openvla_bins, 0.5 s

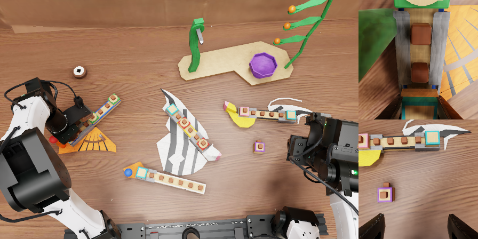R 333 69 732, 7 -16 99, 99 12 -5, 57. L -358 51 882, -1 37 93, 73 64 -24, 30. Camera 888, 0 -34 -94

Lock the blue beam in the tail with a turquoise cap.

128 128 128 128 128 128 155 129 133 136 125 128 128 0
